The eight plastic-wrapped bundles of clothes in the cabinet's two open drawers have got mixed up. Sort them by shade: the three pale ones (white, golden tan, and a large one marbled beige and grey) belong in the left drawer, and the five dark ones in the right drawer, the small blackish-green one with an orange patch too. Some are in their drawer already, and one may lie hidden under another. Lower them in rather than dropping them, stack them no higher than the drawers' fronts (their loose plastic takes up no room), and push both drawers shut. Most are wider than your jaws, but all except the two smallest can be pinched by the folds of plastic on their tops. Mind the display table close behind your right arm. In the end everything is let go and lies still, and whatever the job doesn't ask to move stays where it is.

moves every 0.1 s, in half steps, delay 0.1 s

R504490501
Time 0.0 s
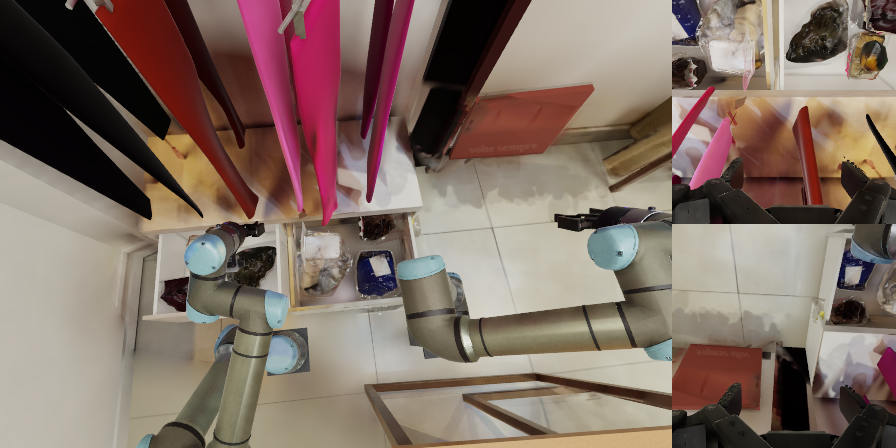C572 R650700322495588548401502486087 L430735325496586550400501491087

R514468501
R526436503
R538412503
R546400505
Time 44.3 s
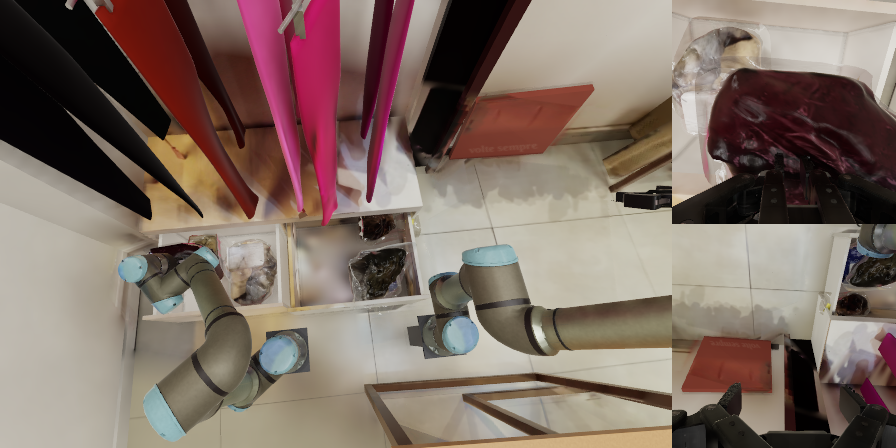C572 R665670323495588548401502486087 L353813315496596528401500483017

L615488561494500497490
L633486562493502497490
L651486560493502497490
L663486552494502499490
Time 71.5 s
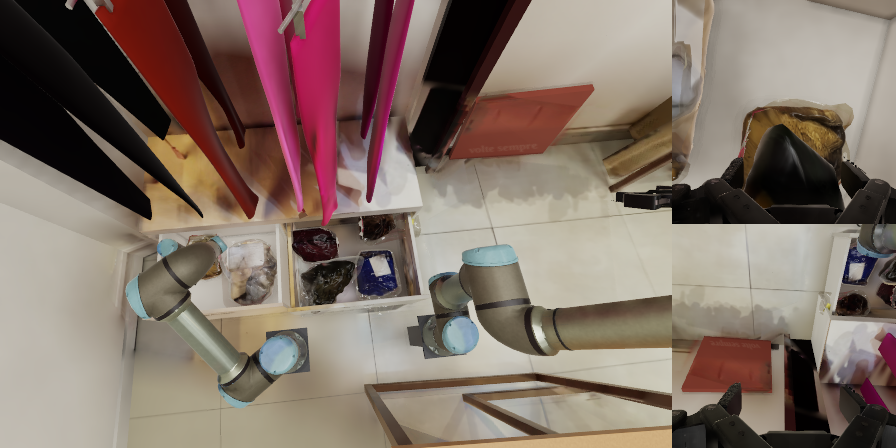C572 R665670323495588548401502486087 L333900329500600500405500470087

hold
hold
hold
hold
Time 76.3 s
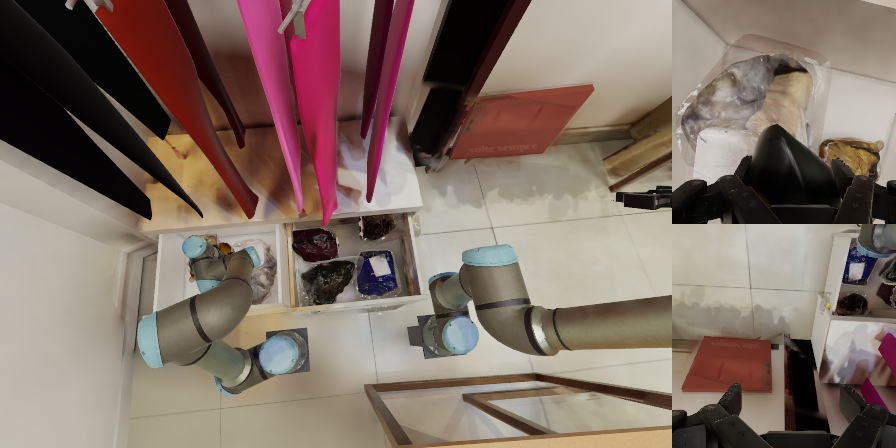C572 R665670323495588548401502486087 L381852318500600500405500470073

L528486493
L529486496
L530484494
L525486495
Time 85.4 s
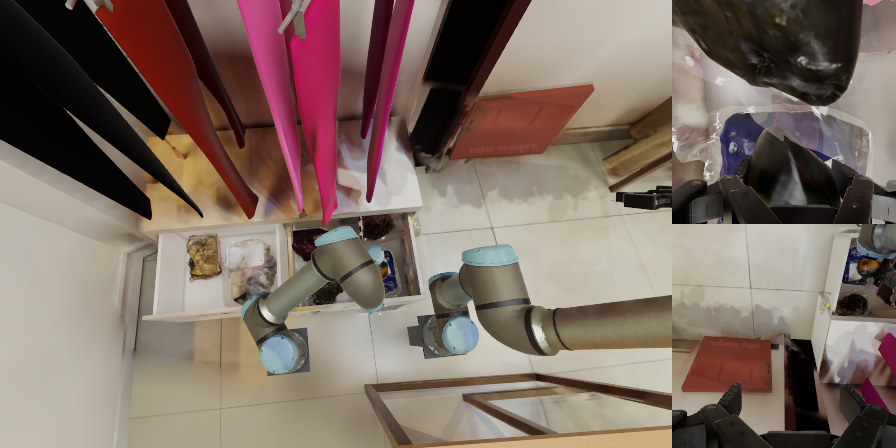C572 R665670323495588548401502486087 L538898322500600500497500600073

hold
L500500500500500500515
L500500500500500500515
L500500500500500500515
L500500500500500500507
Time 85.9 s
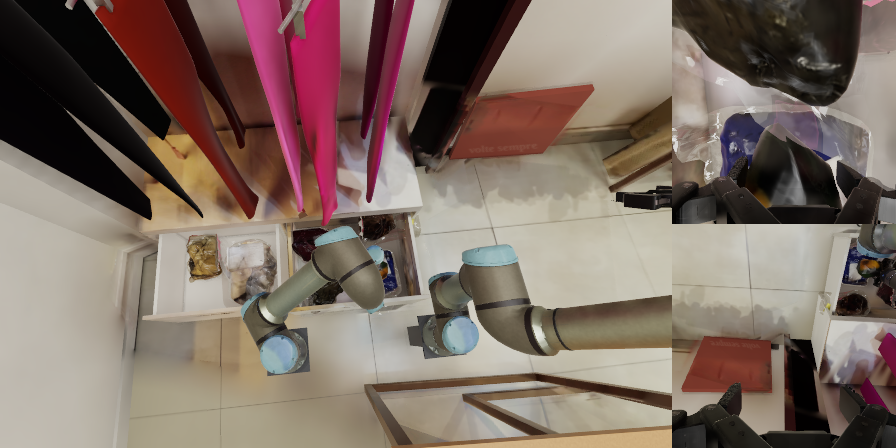C572 R665670323495588548401502486087 L538898322500600500497500600084

hold
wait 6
L500476498
L500452498
L496412497500494502500
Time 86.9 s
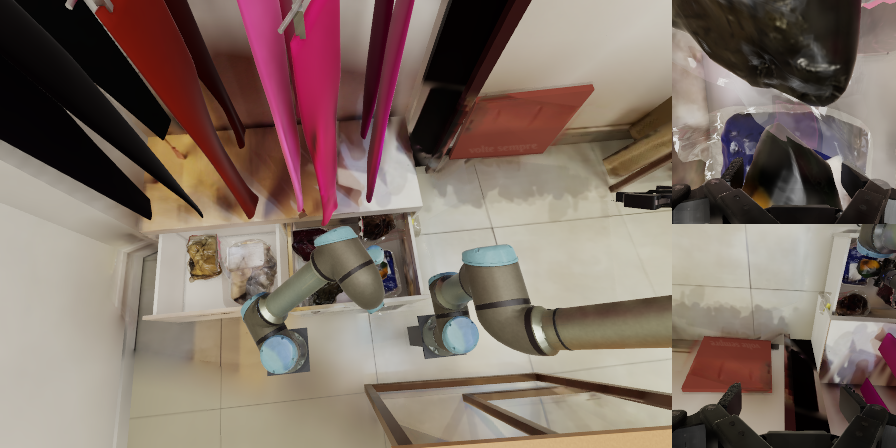C572 R665670323495588548401502486087 L538895322500600500497500600087

L493392495497488504500
L469380484492474509500
L448390474488466510500
L424402463486458511500
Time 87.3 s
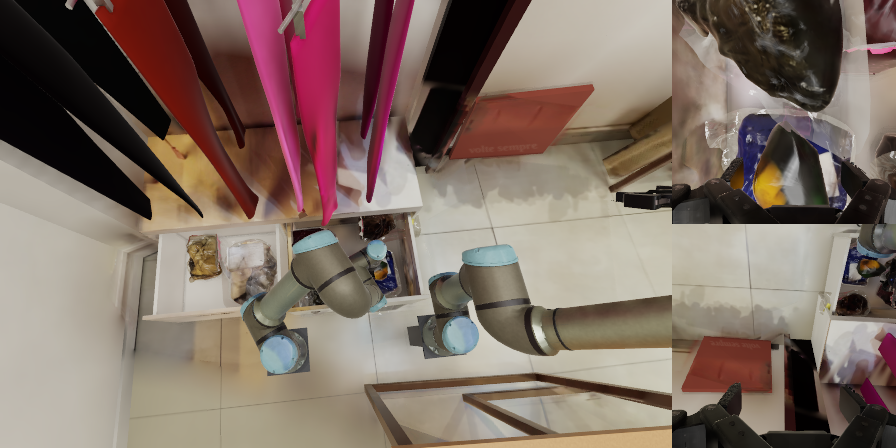C572 R665670323495588548401502486087 L535877320497600497487503599087

L417410457488458512500
L409416454488458512500
L407418455488460512500
L403420455486460510500
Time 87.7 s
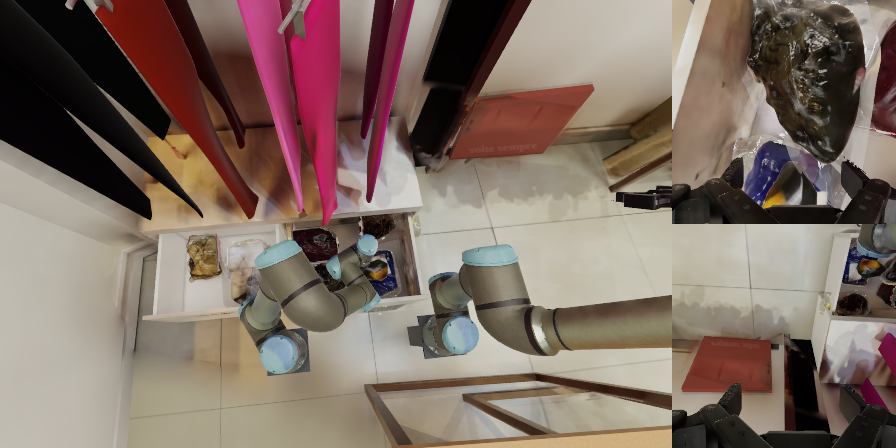C572 R665670323495588548401502486087 L519860313491599487461509592087

L403420453486460511500
L403420453488460512500
L405420455488460512500
L406418457488460512500
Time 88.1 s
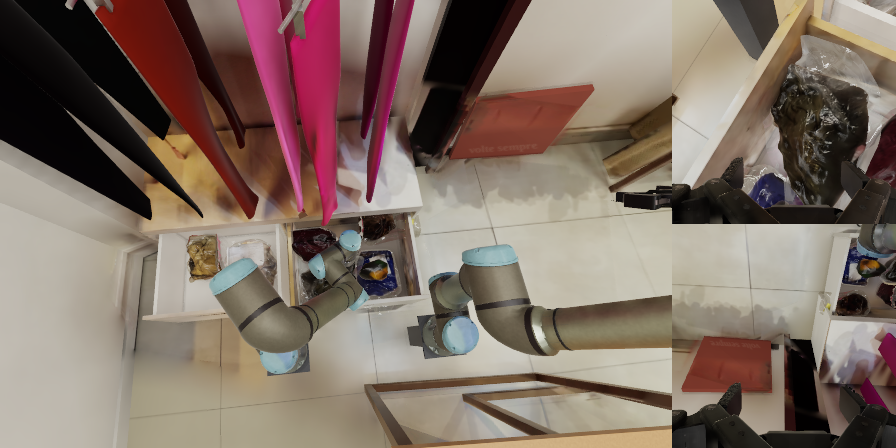C572 R665670323495588548401502486087 L502845304489596476439512578087

L410416458486458511500
L444446473491474506500
L478476490498488502500
hold
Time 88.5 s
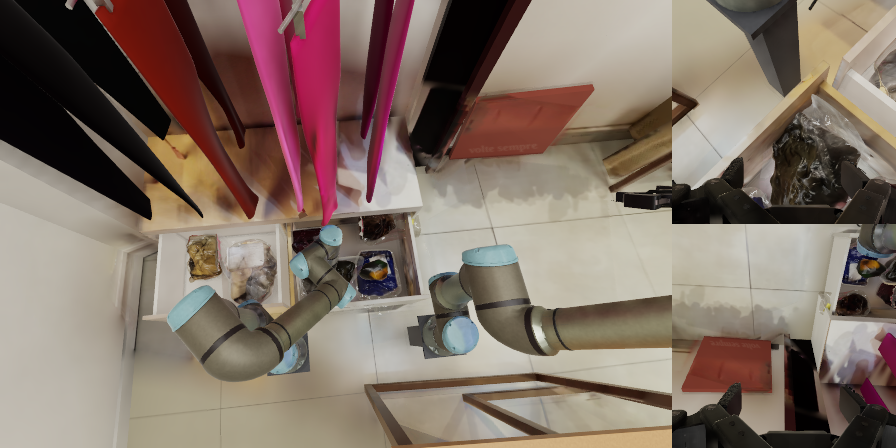C572 R665670323495588548401502486087 L488833298490594467423514562087

hold
hold
hold
L480518490497490504500
L422558460490466510500
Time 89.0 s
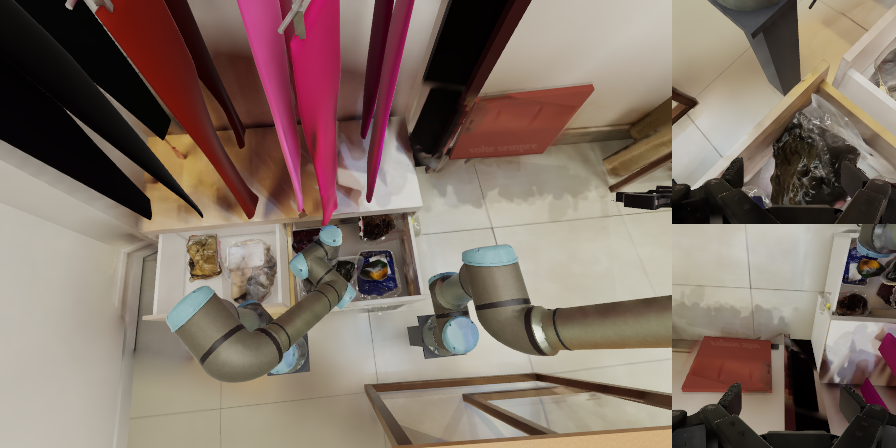C572 R665670323495588548401502486087 L488833298490594467423513562087

L352602412480434521500
L310622355471410525500
L318608314468402528500
L358576309469414523500
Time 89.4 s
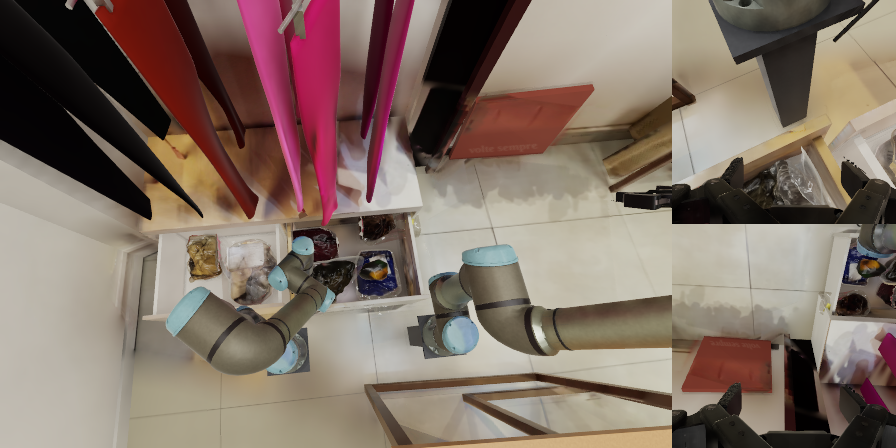C572 R665670323495588548401502486087 L463850280495588452403508524087

L416540357479442516500
L465516430489472506500
L493504482497492504500
hold
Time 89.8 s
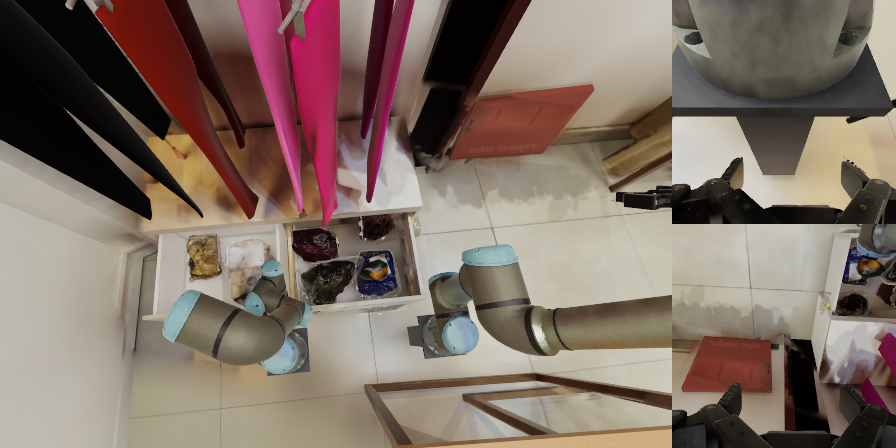C572 R665670323495588548401502486087 L448858257506581442400500490087

hold
hold
hold
L500508502
L500516502
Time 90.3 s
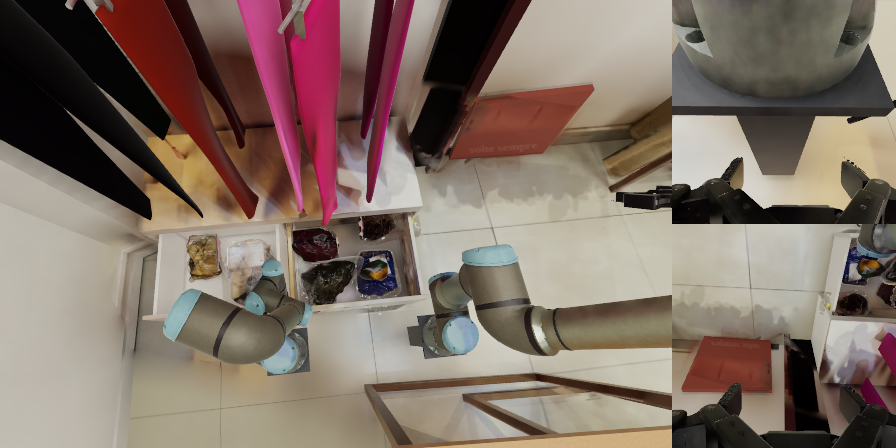C572 R665670323495588548401502486087 L448858257505581442400499490087

L500522500
L500522498
L500522498
L500522498502500500500
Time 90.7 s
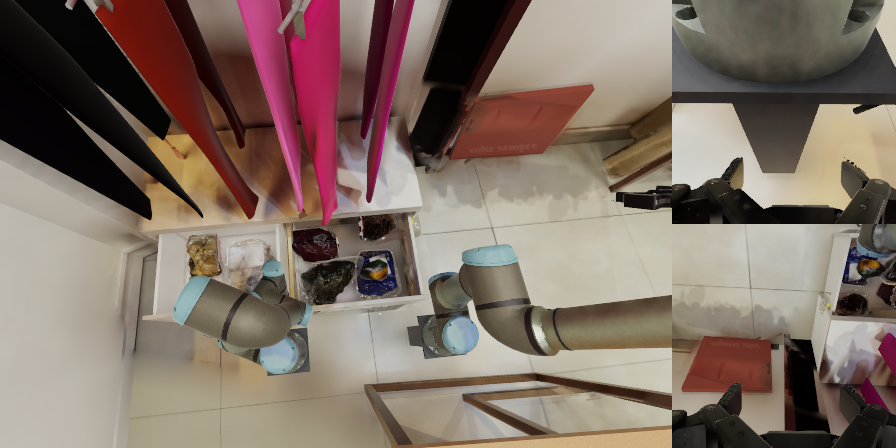C572 R665670323495588548401502486087 L448862258505581442400500490087

L498522498
L498522498
L498522498
L500522498
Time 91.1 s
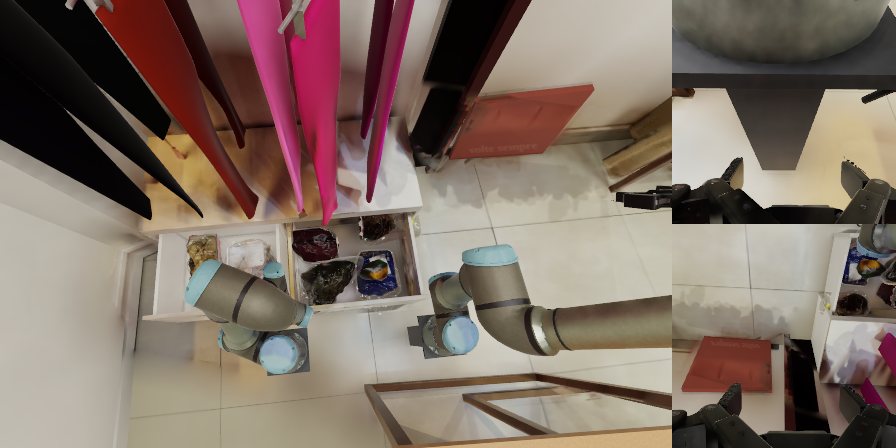C572 R665670323495588548401502486087 L448866258505582443400500490087

L498522498
L500520498
L499512504502500500500
L498506512504500501500
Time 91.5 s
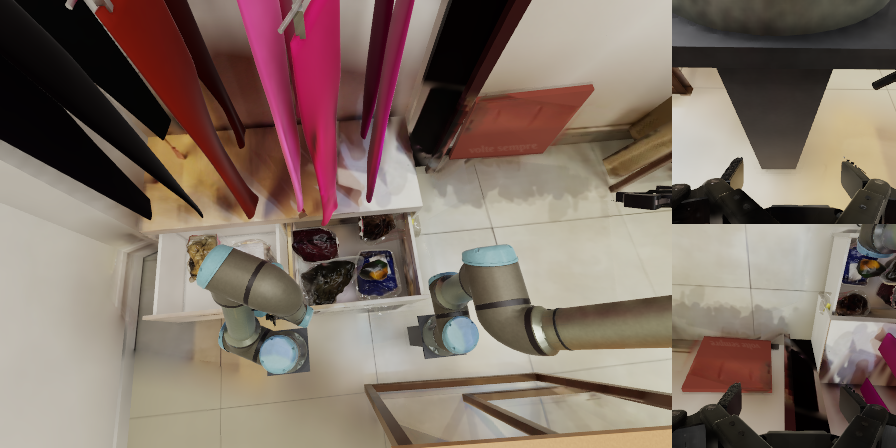C572 R665670323495588548401502486087 L448869258505582443400500490087

L497500514
L498500512504500501500
L500500508
L498500508504500499500
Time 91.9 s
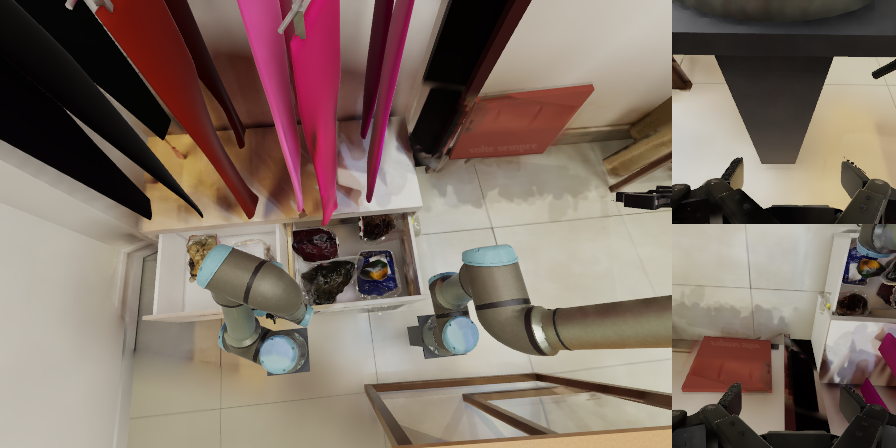C572 R665670323495588548401502486087 L448870260505583445400499490087

L498500510
L498500512504500501500
L500500512504500501500
L500498512506500501500
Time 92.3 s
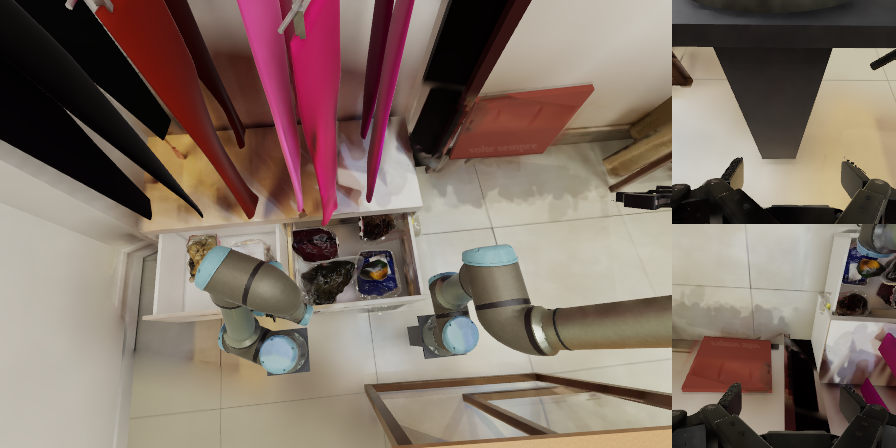C572 R665670323495588548401502486087 L447870262505585447400500490087

L499498514
L499500518506500501500
L498500522506500501500
L497500524508498502500
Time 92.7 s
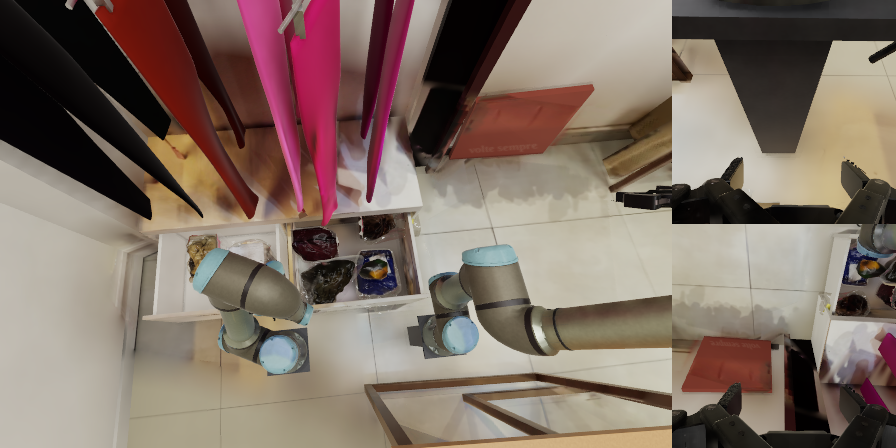C572 R665670323495588548401502486087 L447870264505586449400500491087

L498500520506498501500
L499500518
L499500516504500499500
L499500516504500499500
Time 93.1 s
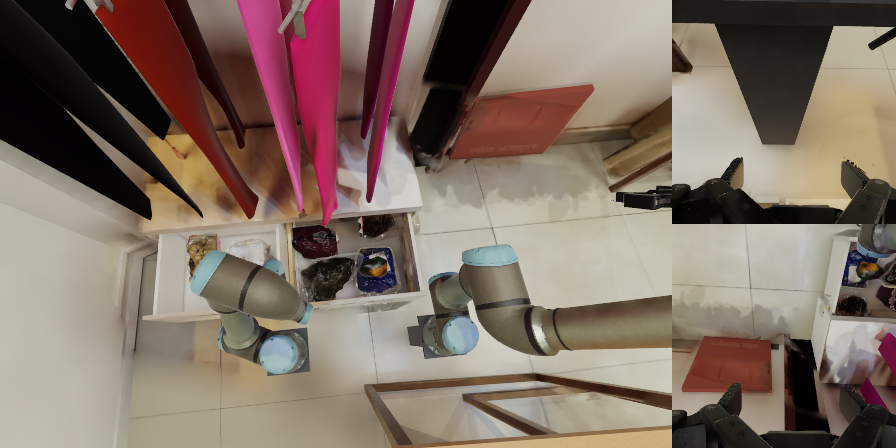C572 R665670323495588548401502486087 L447869267505587452401499490087

L501500516506500499500
L500500520506500501500
L500500522508500502500
L499500524508500502500
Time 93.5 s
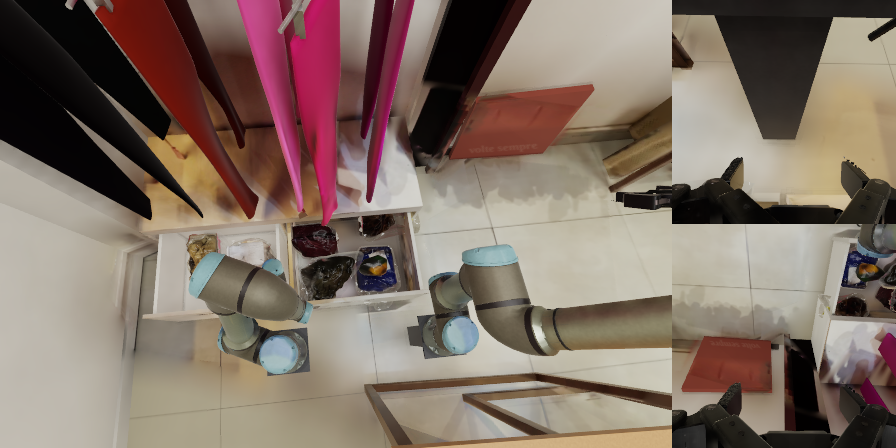C572 R665670323495588548401502486087 L446869269505589454401500490087

L499500528510500502500
L499498528508500500500
L498498530508500500500
L500500531510500500500
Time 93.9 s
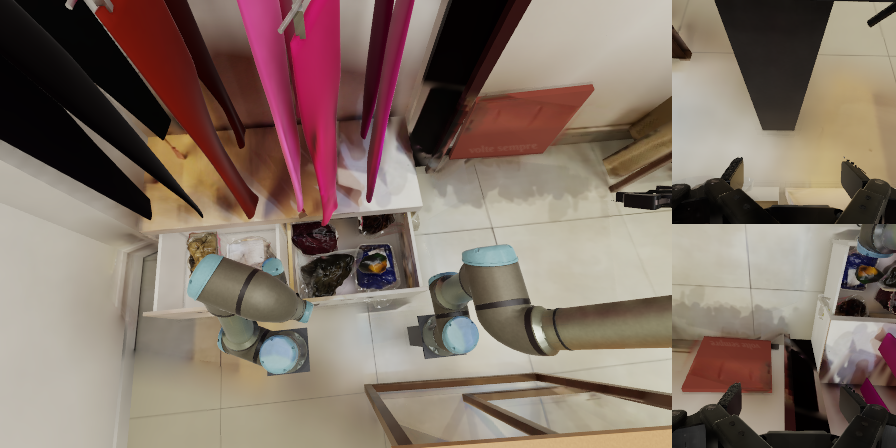C572 R665670323495588548401502486087 L446869272504590458401500490087

L499500528510500502500
L499500528510500502500
L499498528508500500500
L499498526508500500500
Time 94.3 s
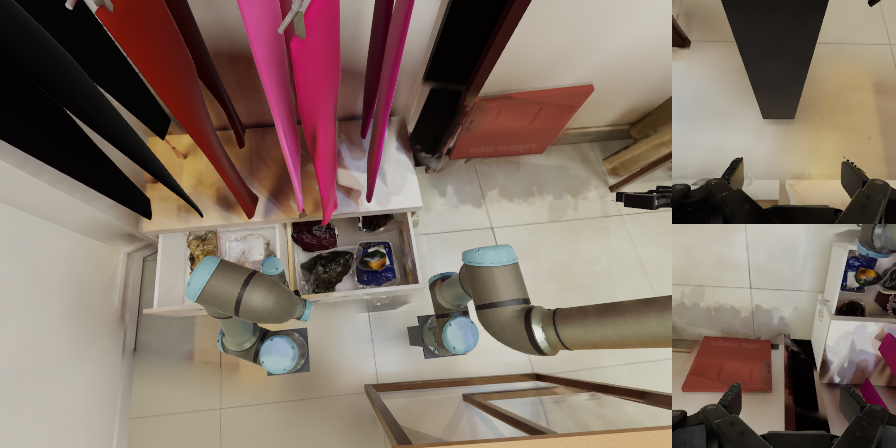C572 R665670323495588548401502486087 L446869276503592462401499490087

L499498528508500500500
L499500528508500502500
L500500531508500502500
L500500533510500502500
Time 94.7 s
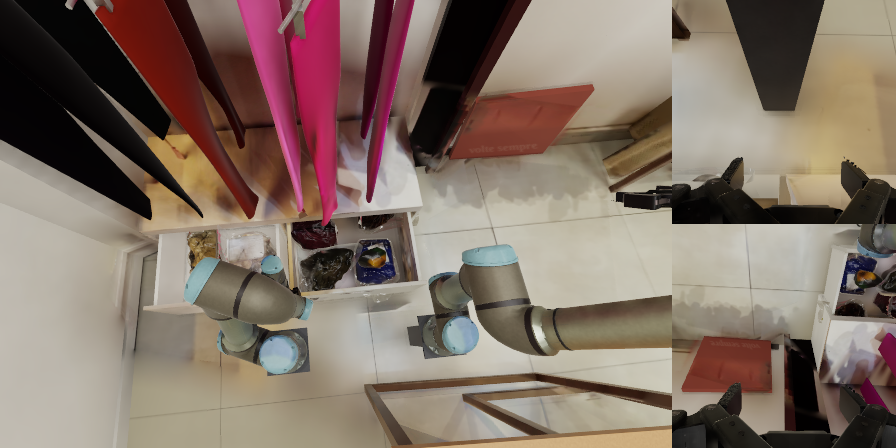C572 R665670323495588548401502486087 L445869280503594465401500490087

L500498531510500500500
L499498528510500500500
L499498528508500500500
L499500528508500502500
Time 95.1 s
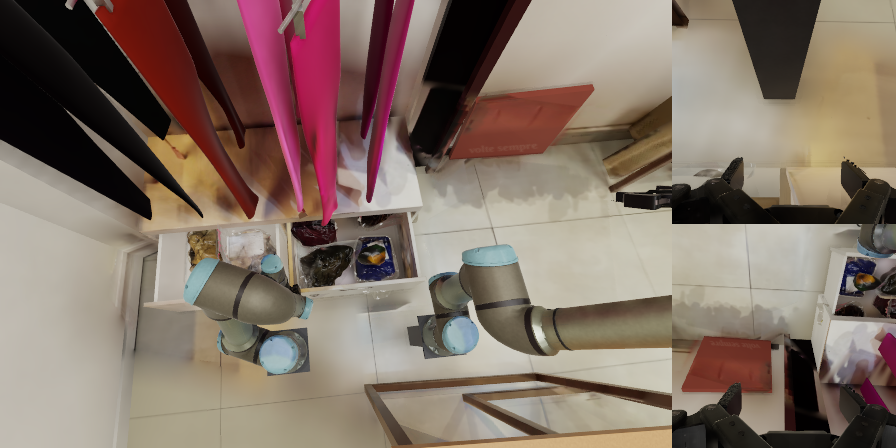C572 R665670323495588548401502486087 L445869284503595470401500490087

L498500530508500502500
L499500528508500500500
L499500528508500500500
L499498528510500500500
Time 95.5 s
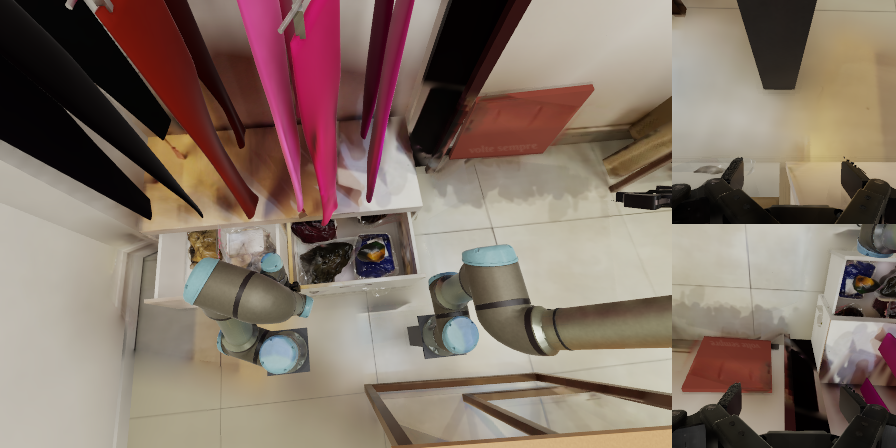C572 R665670323495588548401502486087 L444869288502596474401500490087

L499498528510500502500
L499498528510500502500
L499500528508500502500
L499500528508500500500
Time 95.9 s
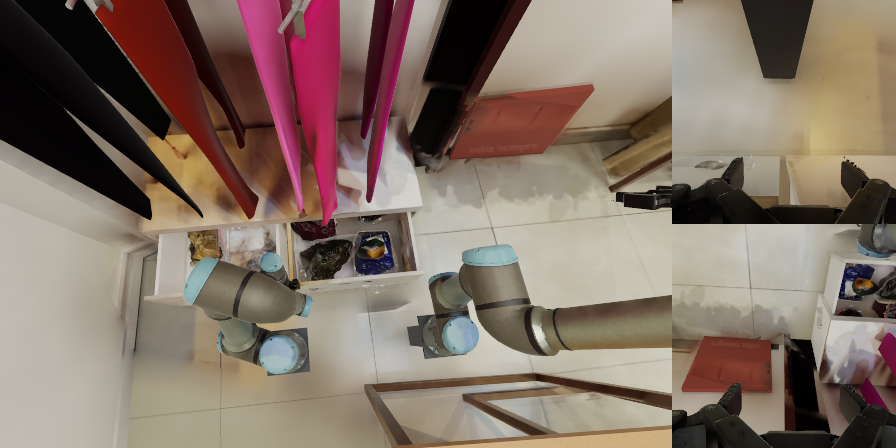C572 R665670323495588548401502486087 L444869292502598479401499490087

L501500529508500500500
L499498526508500500500
L499500528508500502500
L498498530508500502500
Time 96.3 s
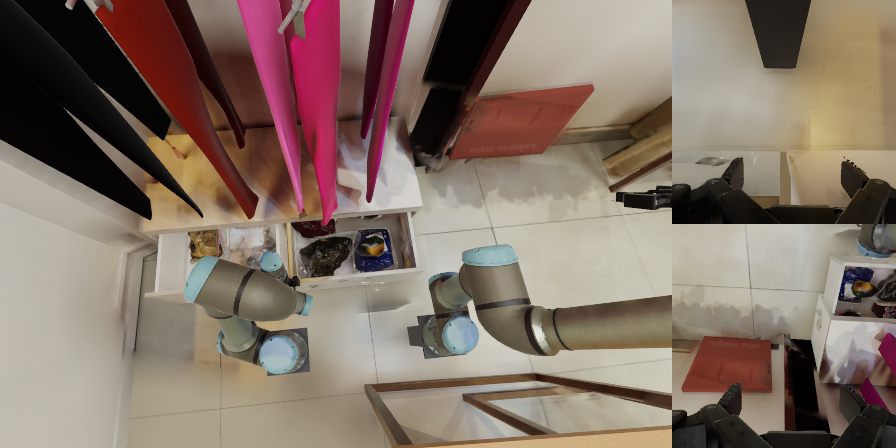C572 R665670323495588548401502486087 L444869296502598483401500490087

L498500532510500502500
L499498528508500500500
L499500528510500500500
L499498524508500500500
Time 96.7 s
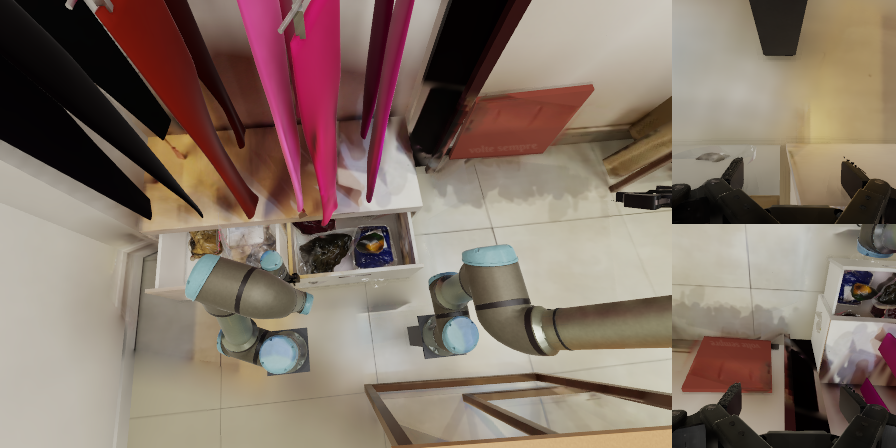C572 R665670323495588548401502486087 L443869300501599487401500490087

L499500526508500502500
L499500526508500502500
L498500530508500502500
L498498530510500500500
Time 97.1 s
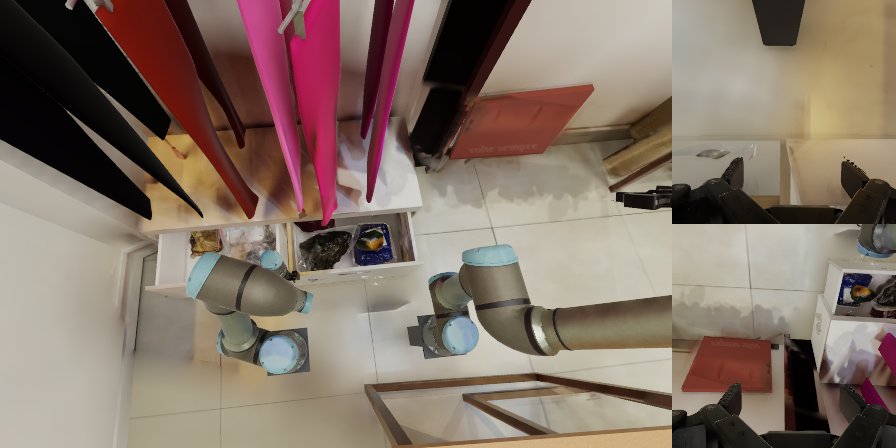C572 R665670323495588548401502486087 L443869304500600492401500490087

L499498528508500500500
L497500528508500500500
L497500528508500502500
L497500526508500502500
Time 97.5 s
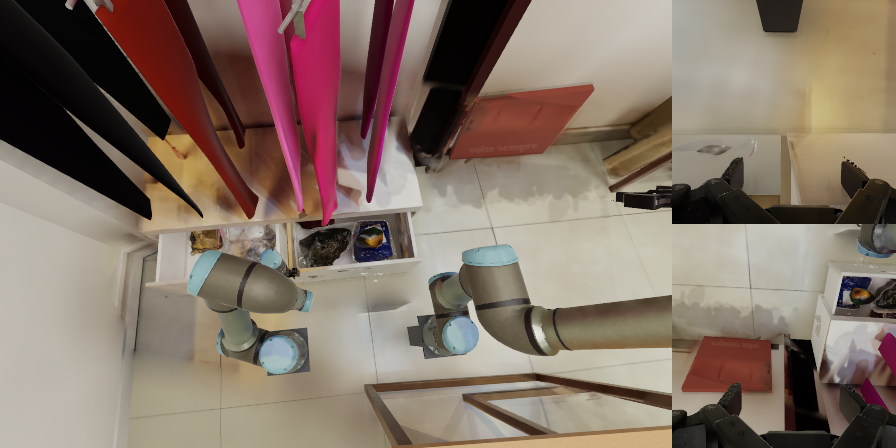C572 R665670323495588548401502486087 L443869308501600496400500490087

L499498526508500502500
L499500526508500502500
L499500528508500500500
L498500530510500500500
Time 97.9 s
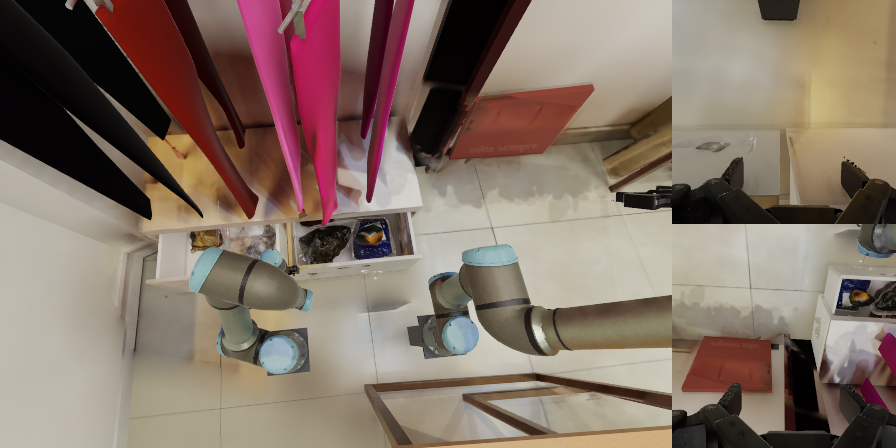C572 R665670323495588548401502486087 L442869312500600500400500490087

L499498528508500500500
L499498528508500502500
L499498528508500502500
L499500528508500502500
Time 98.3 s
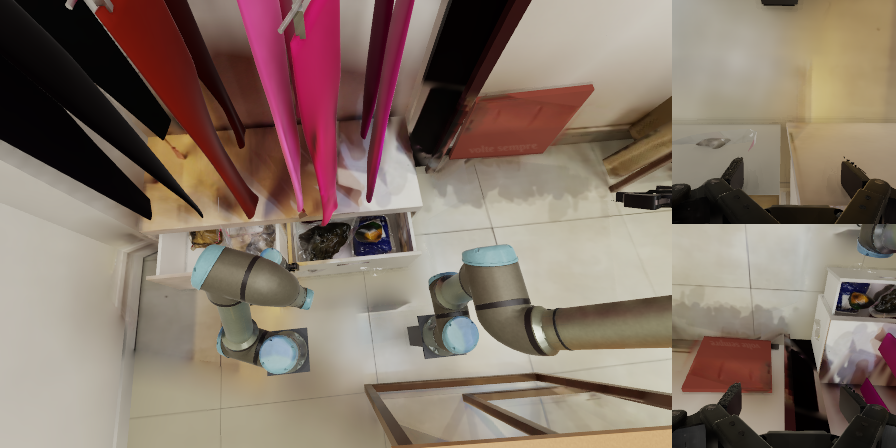C572 R665670323495588548401502486087 L442869316499600504400500490087

L499500528510500500500
L499500528508500500500
L499498528510500500500
L497498526508500502500
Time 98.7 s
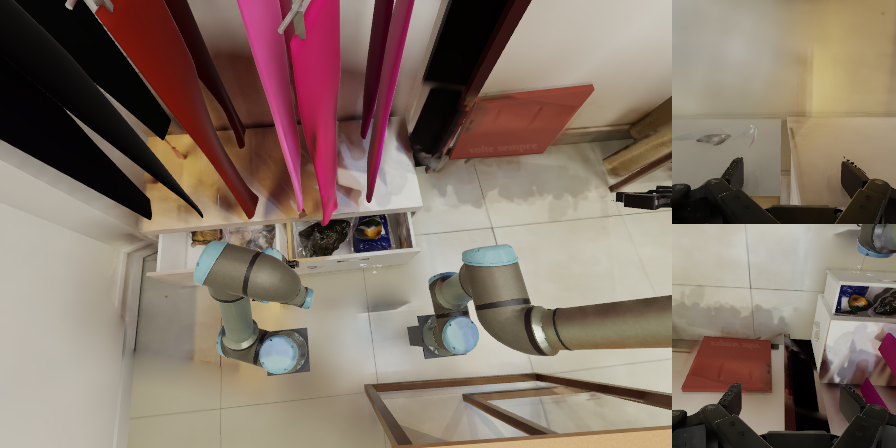C572 R665670323495588548401502486087 L441869320499600509400500490087

L497498528508500502500
L499500528508500502500
L499500528508500502500
L499500526508500500500
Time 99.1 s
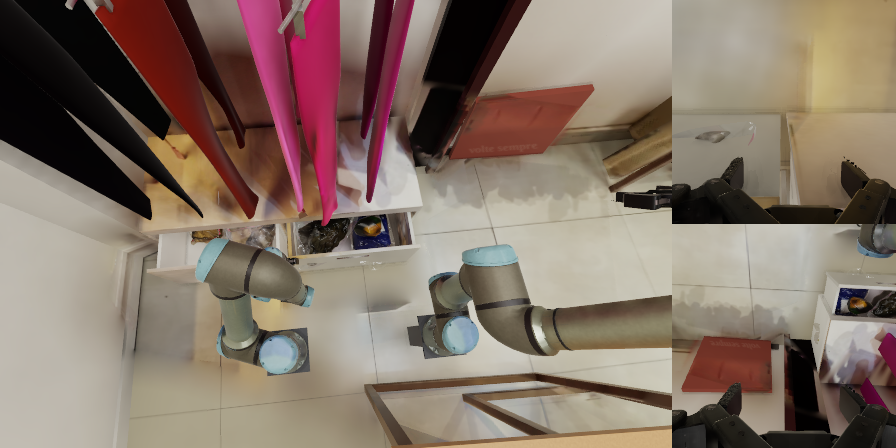C572 R665670323495588548401502486087 L441869324498599513400500490087

L499500524508500500500
L499500526508500500500
L499498528508500502500
L498498530508500502500
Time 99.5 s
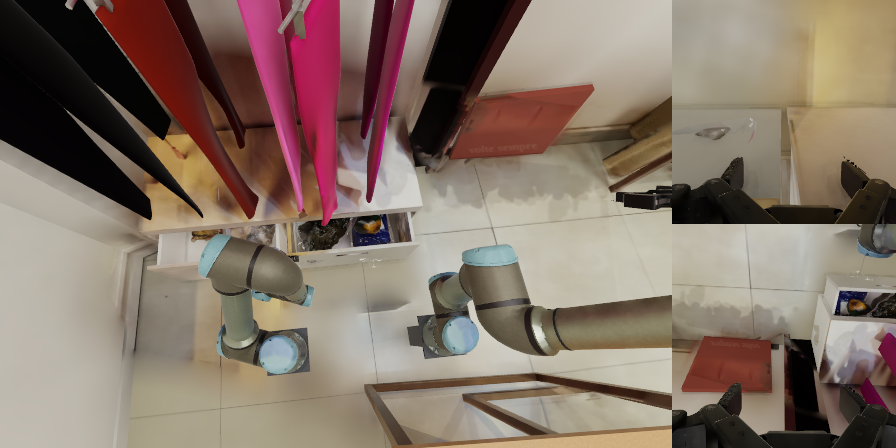C572 R665670323495588548401502486087 L441869328498598518400500490087

L499498528510500502500
L498498530510500500500
L497498528508500500500
L497500526508500500500
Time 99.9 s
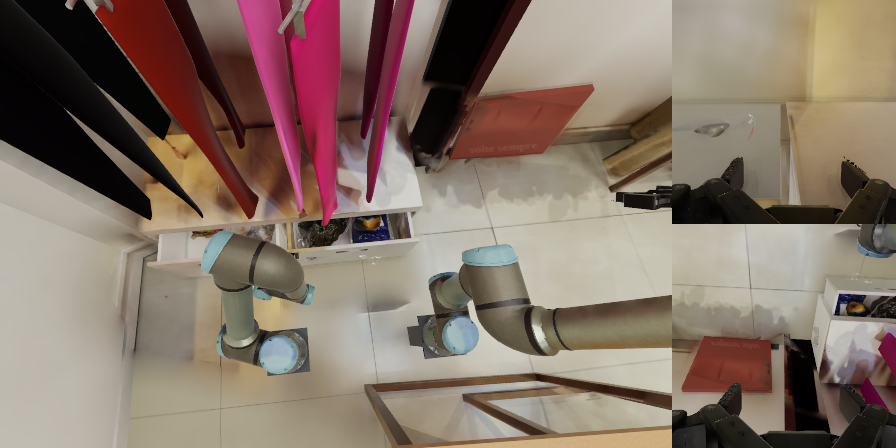C572 R665670323495588548401502486087 L440869332498597522400500491087

L497500526508500502500
L497500526508500502500
L499498526506500501500
L499498528508500500500
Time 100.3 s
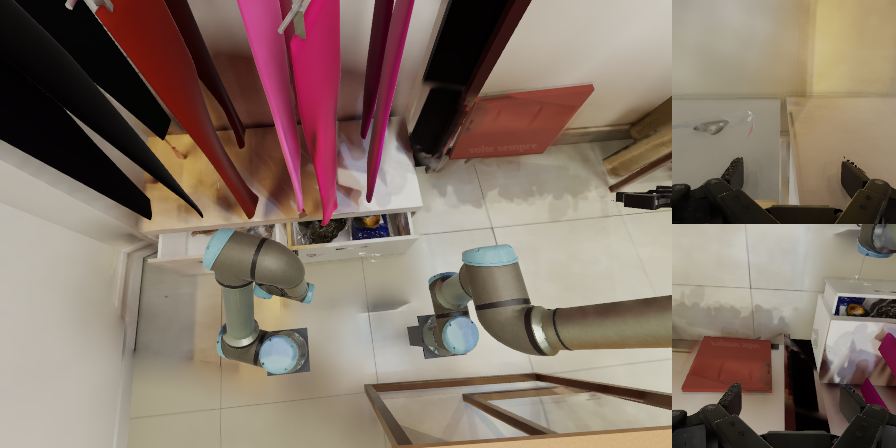C572 R665670323495588548401502486087 L440870336497597526400500491087

L499498528508500500500
L498500530508500500500
L499500528508500502500
L499500526508500502500
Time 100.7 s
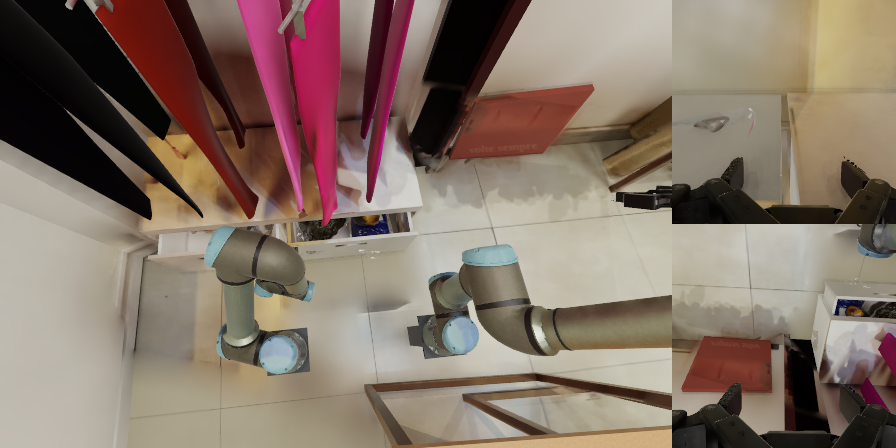C572 R665670323495588548401502486087 L439870340497595530400500491087

L497498524508500502500
L497498524506500501500
L499498526506500499500
L499500528508500500500
